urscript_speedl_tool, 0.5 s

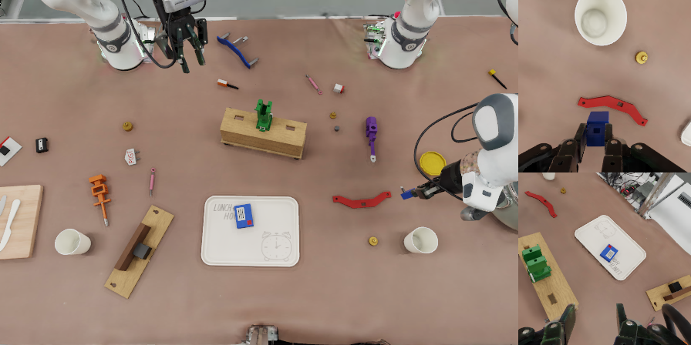R -180 672 523, 21 80 -56, -68 -30 -68, 44. L 422 866 249, -26 96 4, -83 -21 -51, 20. Camera 1050, -2 94 33, 100 2 0

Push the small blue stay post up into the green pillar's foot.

speedl(in_tool([0.121, -0.096, -0.017, -0.04, 0.33, -0.41]), a=5) # right
rq_move(121) # right
speedl(in_tool([-0.210, 0.125, -0.036, -0.21, -0.18, -0.13]), a=5) # left
rq_move(254) # left
